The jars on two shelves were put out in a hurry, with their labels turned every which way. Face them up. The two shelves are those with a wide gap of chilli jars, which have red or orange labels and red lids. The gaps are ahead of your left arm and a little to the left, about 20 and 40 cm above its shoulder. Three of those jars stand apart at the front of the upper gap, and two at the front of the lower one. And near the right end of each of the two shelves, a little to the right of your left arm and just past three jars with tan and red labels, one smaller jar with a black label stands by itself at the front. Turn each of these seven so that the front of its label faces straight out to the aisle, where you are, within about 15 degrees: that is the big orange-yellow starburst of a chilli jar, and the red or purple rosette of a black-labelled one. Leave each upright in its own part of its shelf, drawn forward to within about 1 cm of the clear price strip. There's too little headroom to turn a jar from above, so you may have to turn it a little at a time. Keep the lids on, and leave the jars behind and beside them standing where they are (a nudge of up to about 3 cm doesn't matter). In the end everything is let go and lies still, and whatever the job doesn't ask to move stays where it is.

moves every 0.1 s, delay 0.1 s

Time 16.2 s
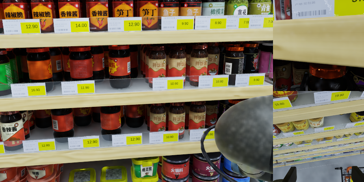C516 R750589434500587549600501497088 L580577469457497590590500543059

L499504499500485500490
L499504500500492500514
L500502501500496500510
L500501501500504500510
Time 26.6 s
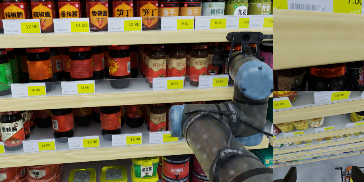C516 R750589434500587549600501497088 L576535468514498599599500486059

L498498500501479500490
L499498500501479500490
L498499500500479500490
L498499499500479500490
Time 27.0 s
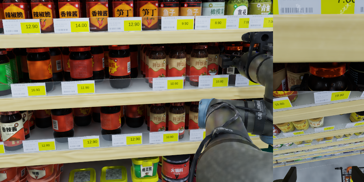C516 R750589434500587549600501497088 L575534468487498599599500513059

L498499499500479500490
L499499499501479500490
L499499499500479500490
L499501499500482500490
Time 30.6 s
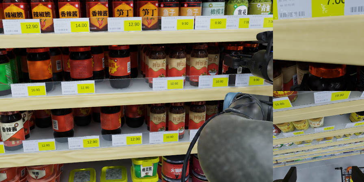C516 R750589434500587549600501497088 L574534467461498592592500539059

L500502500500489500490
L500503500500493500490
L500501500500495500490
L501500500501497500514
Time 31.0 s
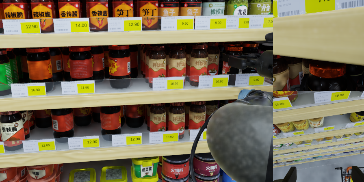C516 R750589434500587549600501497088 L573535467449498586586501551059

L502500501500499500510
L502500501500500500510
hold
hold
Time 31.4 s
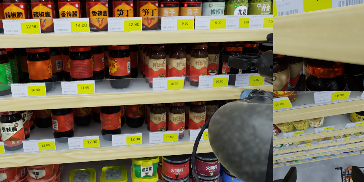C516 R750589434500587549600501497088 L573535467446498584584501554069

hold
hold
L506500491
L511501482
L514501466500504500500
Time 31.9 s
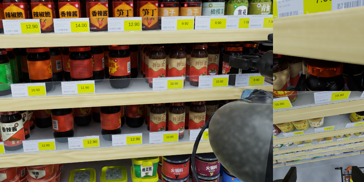C516 R750589434500587549600501497088 L574535466447497585585500553069

L514501458500508500500
L503500462500515500507
L493500473500519500507
L481501486500522500507
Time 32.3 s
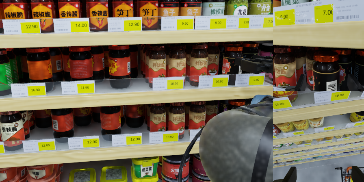C516 R750589434500587549600501497088 L578535453458497591591500542072

L479501491500521500500
L476501496500521500500
L476501497500521500500
L477501498500520500500
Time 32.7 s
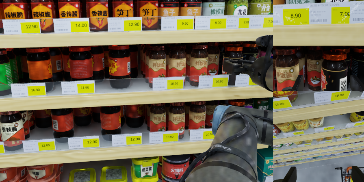C516 R750589434500587549600501497088 L572535450481497598598500519076

L478501498500518500500
L479501498499515500500
L479501498499513500500
L479501498500512499500
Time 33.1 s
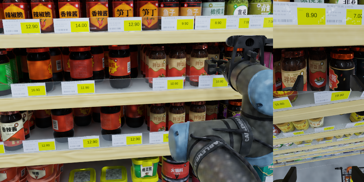C516 R750589434500587549600501497088 L563534448507497600600500494076

L478501499500511499500
L473501498500511499500
L470501498499510500500
L456502497500508500500
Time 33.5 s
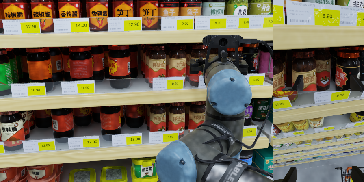C516 R750589434500587549600501497088 L557534448519497598598500481076

L446501496500506500500
L437500496500501500500
L435500496500498500500
L435500496500495500500
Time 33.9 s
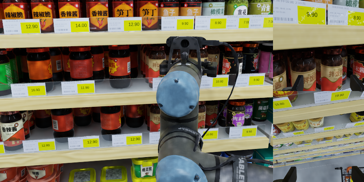C516 R750589434500587549600501497088 L536534445527498596596500473076

L435500496500495499500
L435499496500495500500
L435499496500496500500
L435500496500496500500
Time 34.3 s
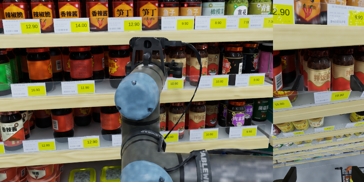C516 R750589434500587549600501497088 L513534443521498598598500479076

L435500496500496499500
L443500496500496499500
L451500496500496499500
L466500498
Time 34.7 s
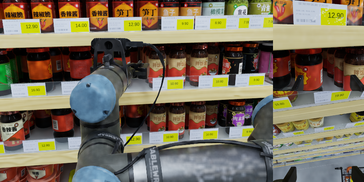C516 R750589434500587549600501497088 L494534441517497598599500483076

L475500499
L488500499
L495500499
hold
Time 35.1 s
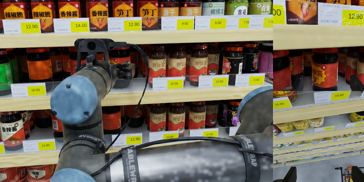C516 R750589434500587549600501497088 L484534440515497599599500485076

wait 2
L501500506500498500500
L502500512
L504500516500497500500
L504501515
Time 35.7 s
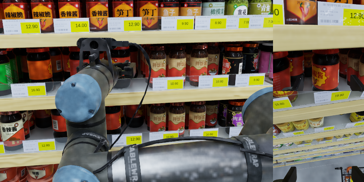C516 R750589434500587549600501497088 L485534443513497599599500487076

L503500515500497500500
L503501516
L502501516
L504501516500498500500
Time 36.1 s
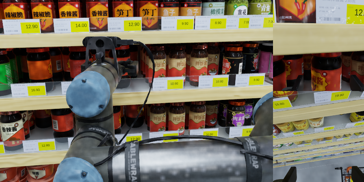C516 R750589434500587549600501497088 L486534448510497599599500490076

L503500516
L503500516
L503500515500499500500
L502500516
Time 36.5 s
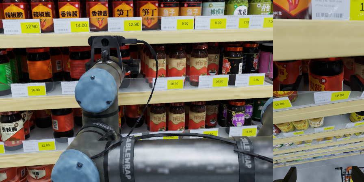C516 R750589434500587549600501497088 L487534454509498600600500491076

L502500516
L501500516
L501501513
L500500511
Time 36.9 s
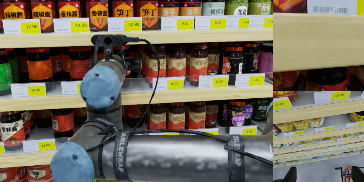C516 R750589434500587549600501497088 L487534460508498600600500492076

L501500510
L500500506500500500478
L500501503500500500478
L499499499500496500479
